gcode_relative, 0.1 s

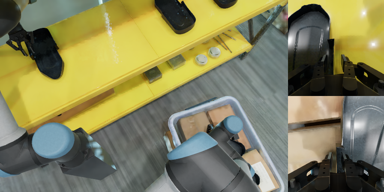R 602 3 -170, -9 2 -100, -31 -95 1, 19. L -2 828 41, -1 -64 -77, -100 2 -1, 30. Camera 186 -28 1004, 19 33 -92, 87 -50 0

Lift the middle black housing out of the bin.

T1 G91 G1 X0.0 Y0.0 Z0.0 A0.0 B0.0 C0.0 S0.5
T2 G91 G1 X0.1 Y0.1 Z0.5 A0.0 B0.0 C0.0 S43.0
